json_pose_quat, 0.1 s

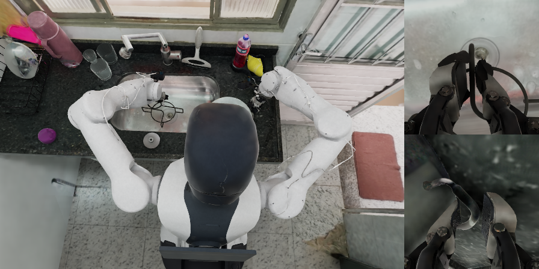R 432 -205 16, -17 26 -95, 52 -80 -31, 24. L 505 259 -34, 33 -6 -94, -9 -100 3, 6. Camera -34 24 1074, 29 1 -96, 4 -100 0
{"right": {"position": [0.432, -0.205, 0.016], "rotation": [0.148, -0.947, -0.281, 0.043], "gripper": 0.024}, "left": {"position": [0.505, 0.259, -0.034], "rotation": [0.022, 0.984, -0.044, 0.170], "gripper": 0.006}}

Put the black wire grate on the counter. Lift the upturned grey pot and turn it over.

{"right": {"position": [0.432, -0.205, 0.013], "rotation": [0.149, -0.947, -0.281, 0.043], "gripper": 0.023}, "left": {"position": [0.493, 0.316, 0.001], "rotation": [0.014, 0.988, 0.022, 0.152], "gripper": 0.000}}
